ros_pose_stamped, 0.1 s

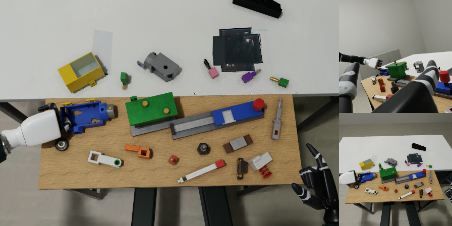R 316 -270 163, 51 80 31, 86 -43 -27, 98, tips 13 37 187, 33 150 185, 7 87 132, -14 98 127, -34 112 121. L 458 360 26, 53 -21 -82, 10 -95 31, 24, tips 11 102 182, 1 135 195, 15 94 146, 37 102 140, 57 114 131. Camera 180 39 1017, 29 0 -96, 1 -100 0
right_pose: {position: {x: 0.3163, y: -0.2698, z: 0.1626}, orientation: {x: -0.549, y: -0.205, z: -0.644, w: 0.491}}
right_gripper: {position: 0.0980}
right_thumb: {thumb_x: 0.0134, thumb_y: 0.0366, thumb_z: 0.1867}
right_index: {index_x: 0.0334, index_y: 0.1501, index_z: 0.1850}
right_middle: {middle_x: 0.0071, middle_y: 0.0872, middle_z: 0.1316}
right_ring: {ring_x: -0.0144, ring_y: 0.0982, ring_z: 0.1268}
right_little: {little_x: -0.0338, little_y: 0.1121, little_z: 0.1209}
left_pose: {position: {x: 0.4585, y: 0.3595, z: 0.0265}, orientation: {x: 0.950, y: 0.090, z: 0.266, w: 0.137}}
left_gripper: {position: 0.0243}
left_thumb: {thumb_x: 0.0107, thumb_y: 0.1019, thumb_z: 0.1823}
left_index: {index_x: 0.0009, index_y: 0.1347, index_z: 0.1950}
left_middle: {middle_x: 0.0152, middle_y: 0.0941, middle_z: 0.1460}
left_ring: {ring_x: 0.0370, ring_y: 0.1019, ring_z: 0.1396}
left_little: {little_x: 0.0571, little_y: 0.1136, little_z: 0.1314}

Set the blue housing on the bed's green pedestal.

left_pose: {position: {x: 0.4624, y: 0.3567, z: 0.0186}, orientation: {x: 0.951, y: 0.084, z: 0.266, w: 0.136}}
left_gripper: {position: 0.0225}
left_thumb: {thumb_x: 0.0106, thumb_y: 0.1018, thumb_z: 0.1824}
left_index: {index_x: 0.0009, index_y: 0.1348, index_z: 0.1950}
